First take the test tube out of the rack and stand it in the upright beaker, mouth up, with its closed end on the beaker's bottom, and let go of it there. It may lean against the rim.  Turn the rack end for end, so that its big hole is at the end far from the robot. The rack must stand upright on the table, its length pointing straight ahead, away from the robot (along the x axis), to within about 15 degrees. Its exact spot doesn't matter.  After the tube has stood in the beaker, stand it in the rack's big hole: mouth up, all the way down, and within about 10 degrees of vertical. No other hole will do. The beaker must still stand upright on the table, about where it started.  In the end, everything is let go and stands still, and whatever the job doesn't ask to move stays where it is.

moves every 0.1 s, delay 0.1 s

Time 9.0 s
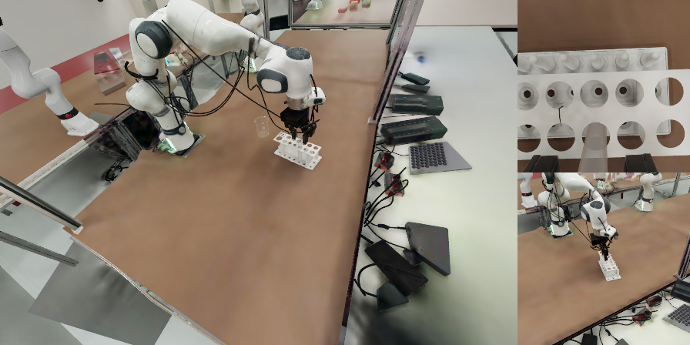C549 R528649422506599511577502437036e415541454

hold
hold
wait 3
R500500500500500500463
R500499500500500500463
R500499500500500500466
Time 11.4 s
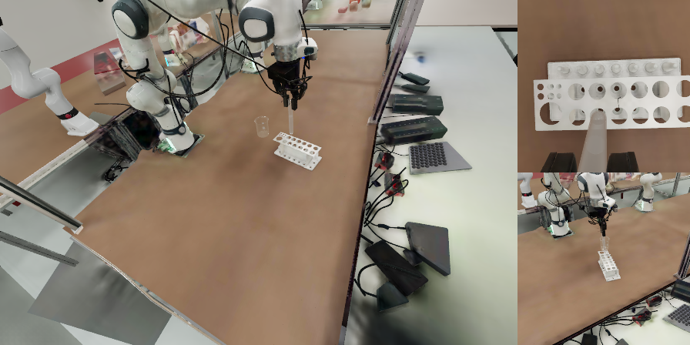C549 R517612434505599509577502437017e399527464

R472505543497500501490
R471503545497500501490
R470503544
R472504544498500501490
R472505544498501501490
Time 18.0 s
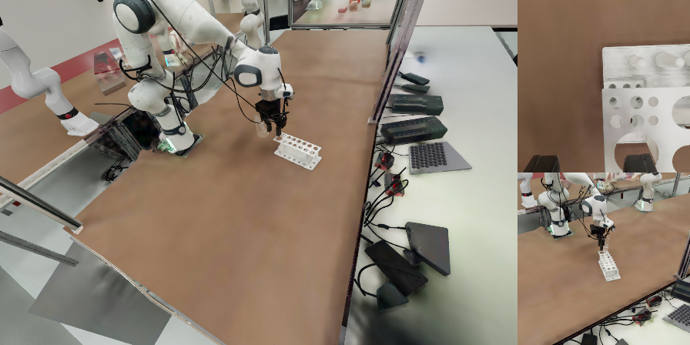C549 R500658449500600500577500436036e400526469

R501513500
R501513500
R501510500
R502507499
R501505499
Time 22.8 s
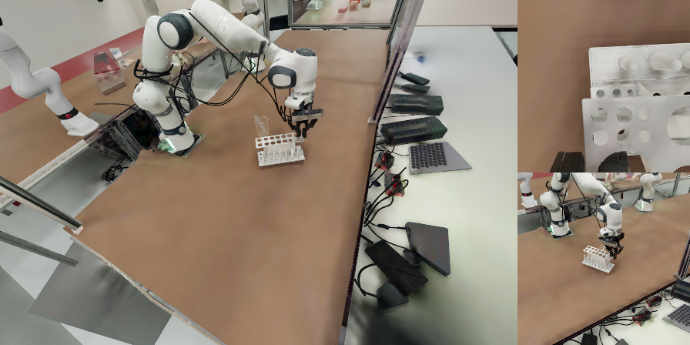C549 R532660439500600499400500500007e425545472

R497501476501527500493
R497503483501521500493
R497504487500515500493
R498505493500510500493
R499506496501505500493
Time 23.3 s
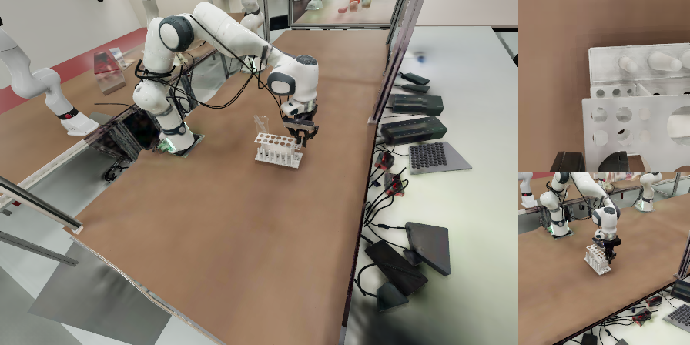C549 R531662428500600499408500540007e427547471

R500507499
R501507500
R501505501
R501503501
hold
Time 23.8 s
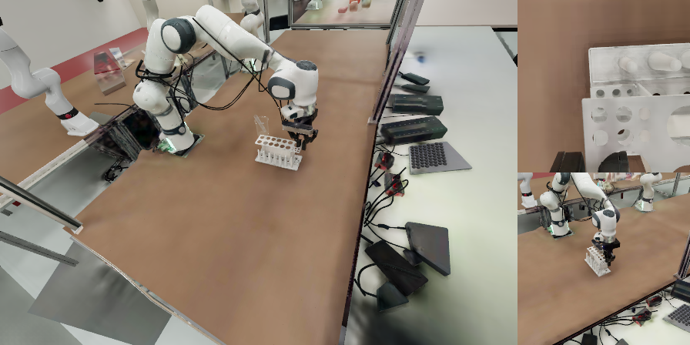C549 R531665427499600500410500543007e428549470

hold
hold
hold
hold
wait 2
R501501500500500500529
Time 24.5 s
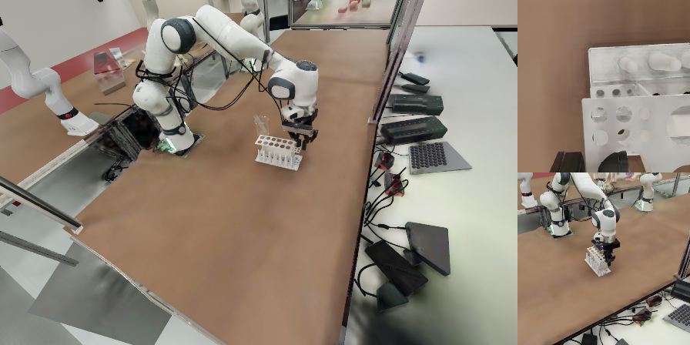C549 R531665427500600500410500543007e428549470

R503500500500500500529
R505500498500500500528
R505498497500501500521
R503498497500501500514
R502498498500500500507
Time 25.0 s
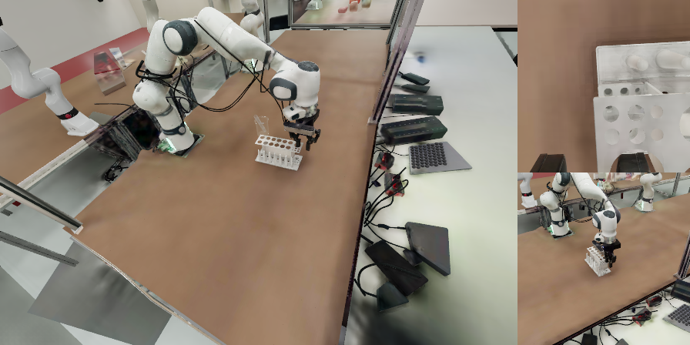C549 R533665427500600500410500543032e429550470

R501491499
R500483499
R497467501
R495457501
R480454512503500499500
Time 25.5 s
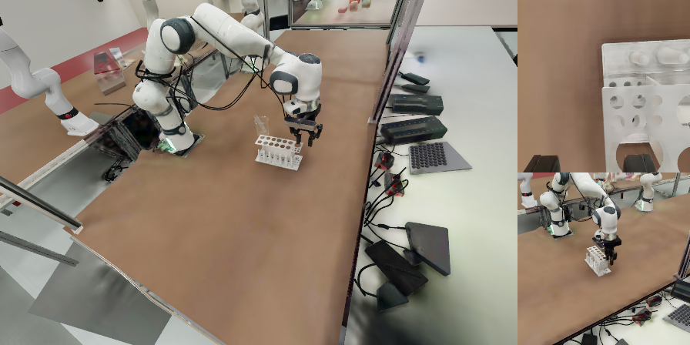C549 R533657427501600501410500543036e426547470

R467457522506500498500
R453469530509500497500
R451477533510500496500
R450485534511500495500
R451483535511500495500
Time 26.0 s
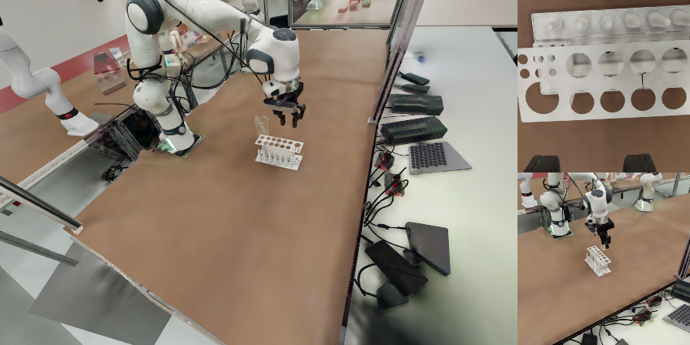C549 R515639440505599515410498543036e405529472

R449482535511500495500
R449483534510500495500
R447490533511501495500
R446494533511501495500
R455503527509500495500
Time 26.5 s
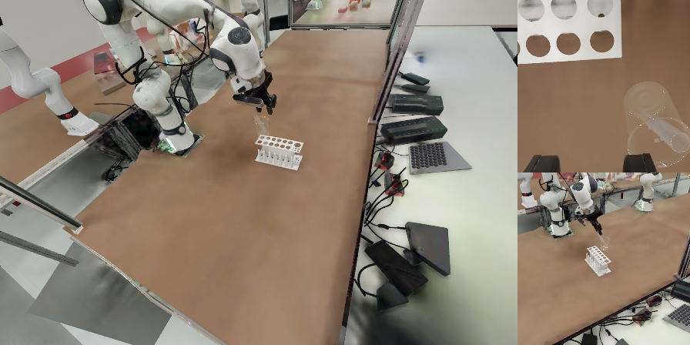C549 R489631459514593535410497543036e377518473

R465509523507500496500
R484514515504500498500
R495514509
R501507505
R500502503
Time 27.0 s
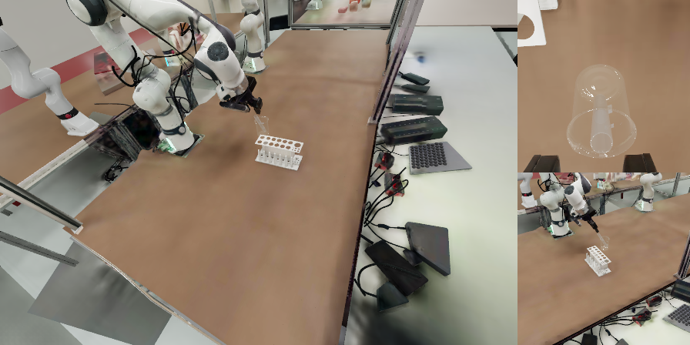C549 R478636468518589543410498543036e365516473

hold
hold
R498500501
hold
hold
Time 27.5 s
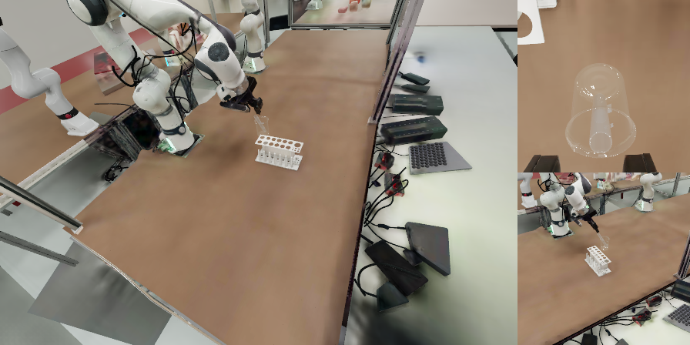C549 R477636468518588543410498543036e365516473

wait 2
R500507503
R501513507500500498500
R503525512
R505531514499501498500
R507528512
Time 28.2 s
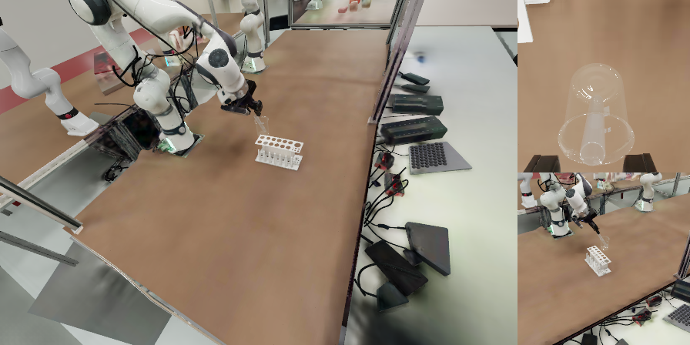C549 R477642472520588543410499543036e367516474

R507521510
R505512506
R504510504
R503507504
R503505503
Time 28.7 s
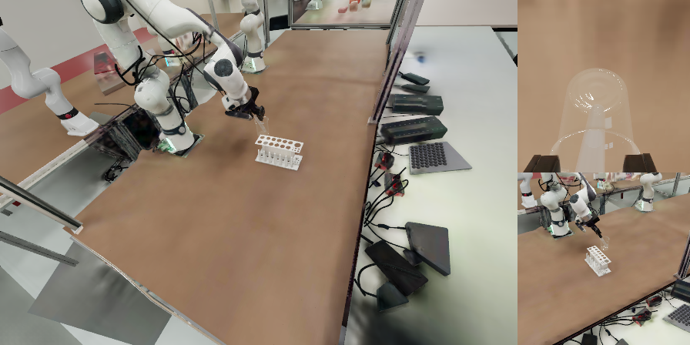C549 R479651476521588542410500543036e375517475

R502502501
R502501500
hold
hold
hold
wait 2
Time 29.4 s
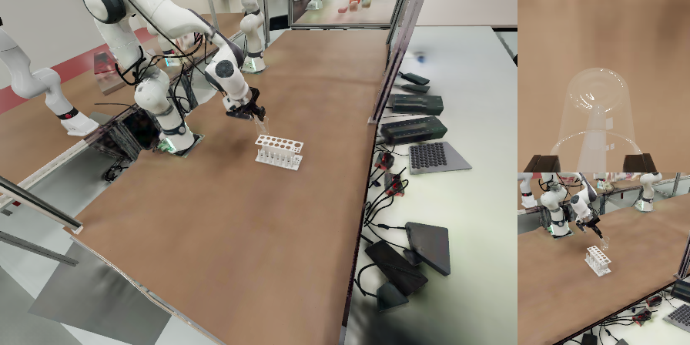C549 R480652476521588542410500543036e376517475

hold
hold
R500500500500500500464
R500500500500500500464
R500500500500500500466
R500500500500500500474
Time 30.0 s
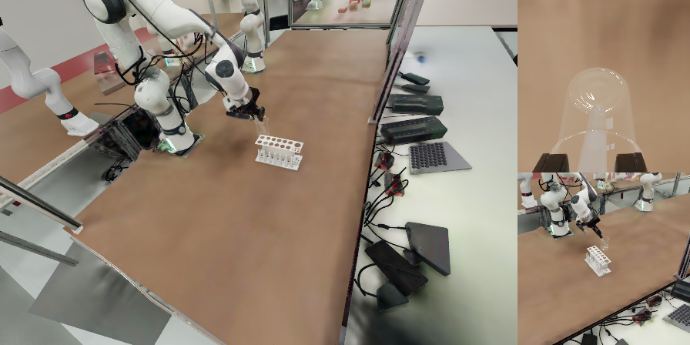C549 R480652476521588542410500543022e376517475

R500500500500500500481
R500499500500500500482
R500495501498500500482
R501490502497500501482
R502477506493500504490
R502468508491500505490
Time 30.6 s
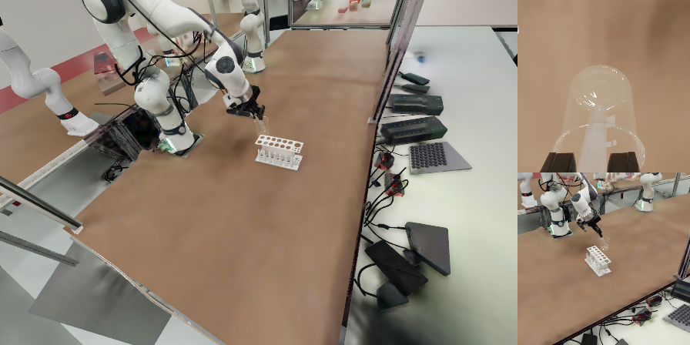C549 R481649477520590539410501543018e374517475

R503453511486500507490
R503447511484501508490
R505442512482501509490
R505444512482500510490
R516456493485501508490
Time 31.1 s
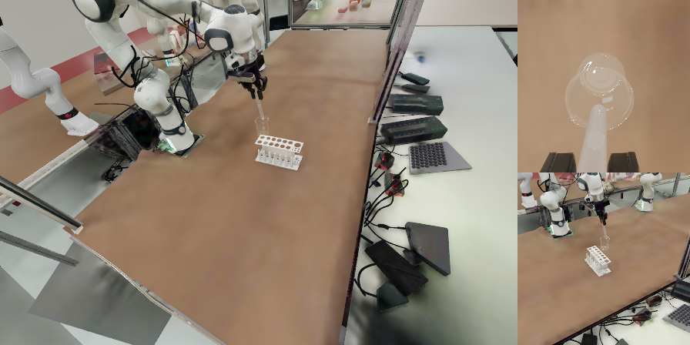C549 R484624484508599514409501542018e365516478

R527465476488501506490
R534488457494501504490
R535500454
R535506452
R535504453
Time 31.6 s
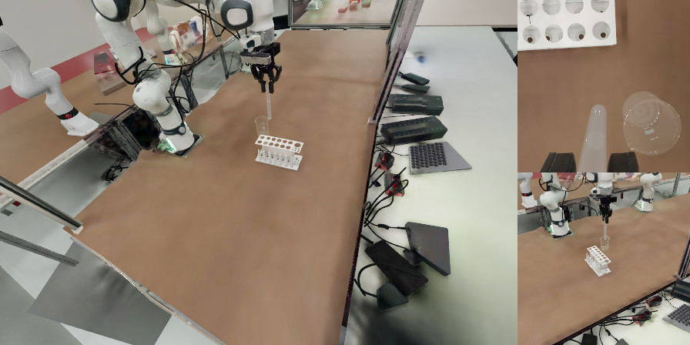C549 R498614467500600500410500543018e380518478

R536502455
R534502454
R534502453
R535502455
R530502462
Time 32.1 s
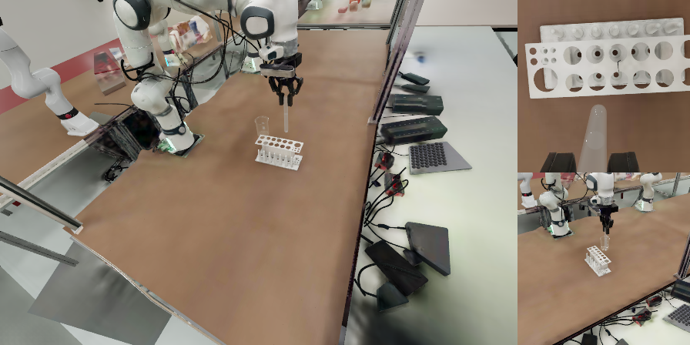C549 R517616442500600500410500543018e400525472

R525501468
R516499480
R510498486
R503498494
R500497498
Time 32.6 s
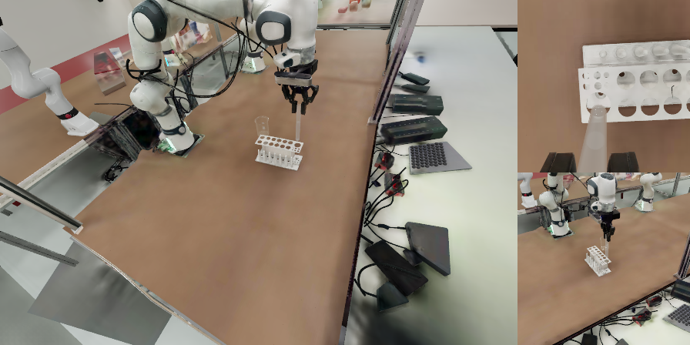C549 R527618430500600500410500543018e412534467

R499498500
R499498500
hold
hold
hold
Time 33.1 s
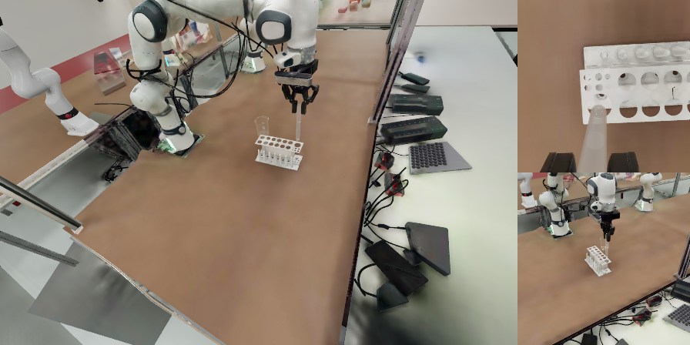C549 R527617429500600500410500543018e412534466

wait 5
R500505500
R500509500501499499490
R501519499
R500525500
R500532500
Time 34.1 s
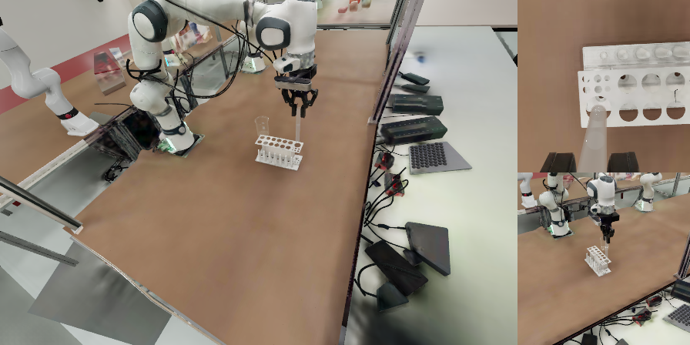C549 R526623429500600501410500543018e412534466

R502535501
R502537501
R502536501
R502529501
R502523501
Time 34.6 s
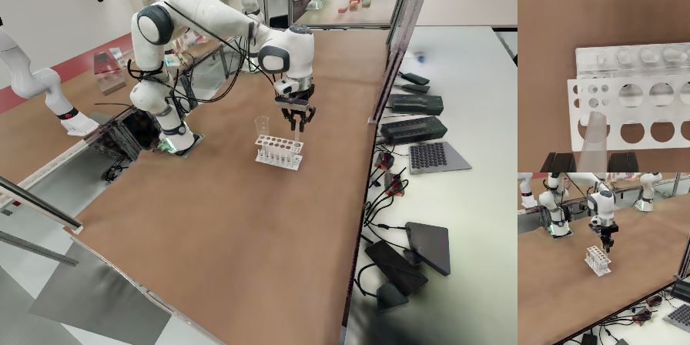C549 R526641429500600501409500543018e415536466

R502515501
R502512500
R502508500
R502506500
R502503501
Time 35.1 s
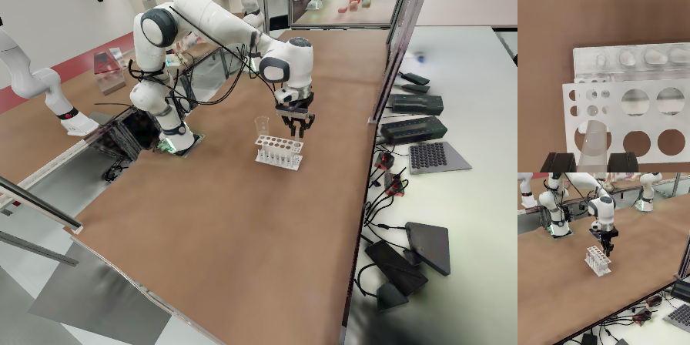C549 R526648429500600501409500542018e417538466

R502501501
hold
hold
hold
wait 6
R500500500500499500532
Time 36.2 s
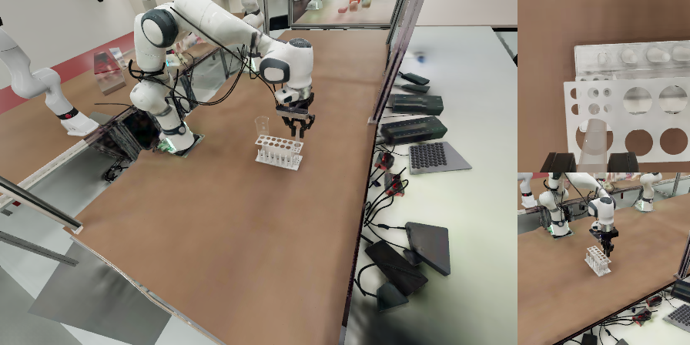C549 R526648430501600501409500542018e417538465

R500500500500499500532
R500500499500500500532
R500500500500500500525
R500495500500500500518
R500490500500500500511
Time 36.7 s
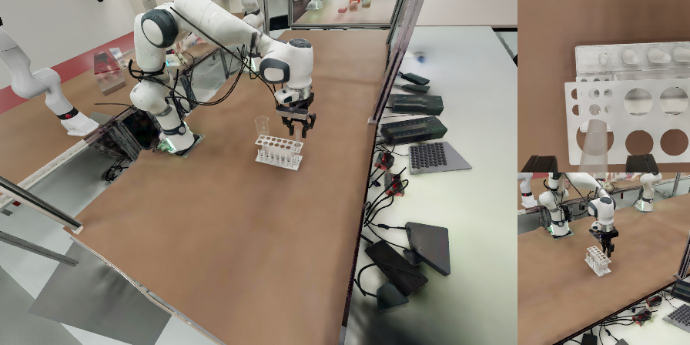C549 R526648429501600501409500542042e417538465

R498478500
R498471500
R498460500
R498456499
R498463499
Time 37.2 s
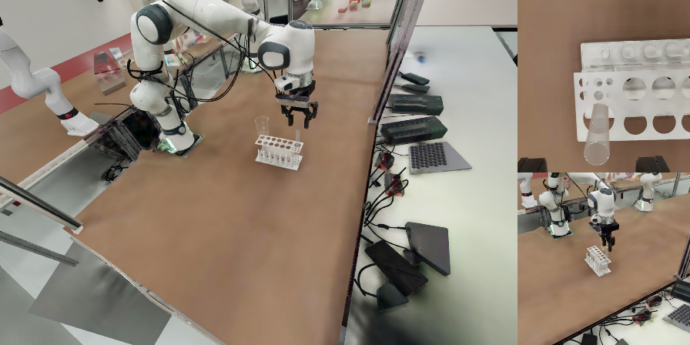C549 R527634430501600502409501542050e414536466

R498473499
R499491499
R499498499
R498501499
hold
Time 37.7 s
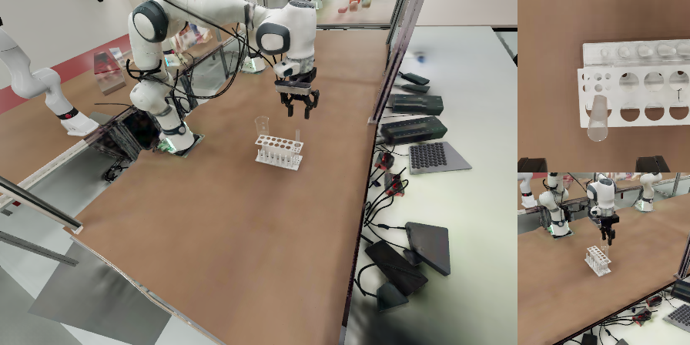C549 R526624430501600502409500542050e412534466

hold
hold
hold
hold
hold
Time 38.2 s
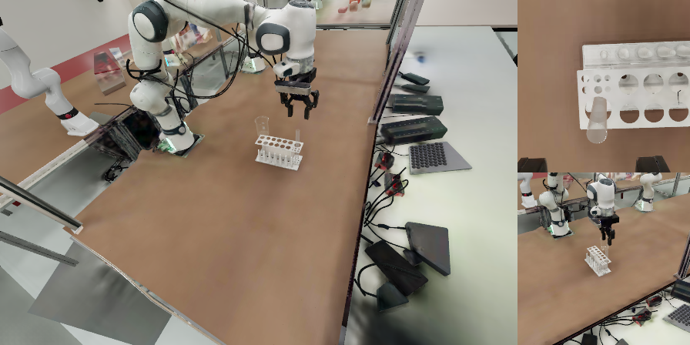C549 R526624429501600501409500542050e412534466

hold
hold
hold
hold
hold
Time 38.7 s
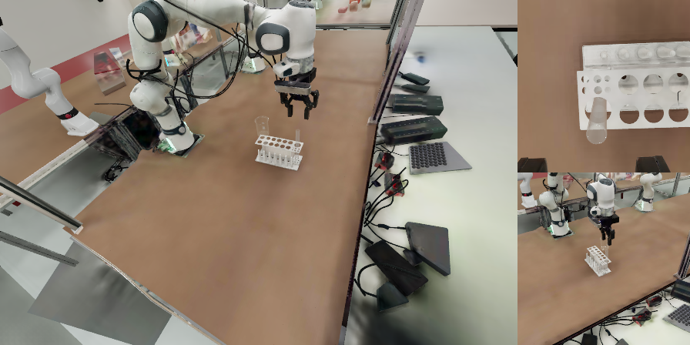C549 R526624429501600501409500542050e412534466

hold
hold
hold
hold
hold
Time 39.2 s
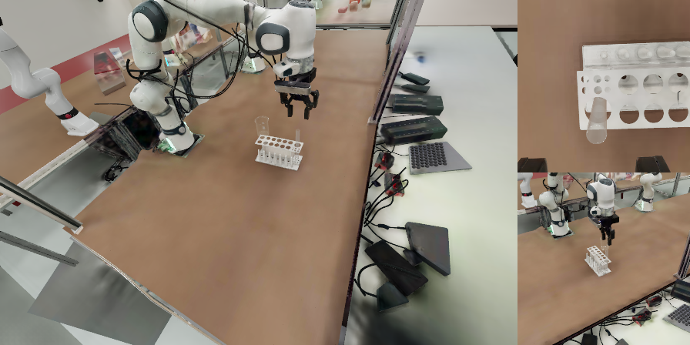C549 R526624429501600501409500542050e412534466

hold
hold
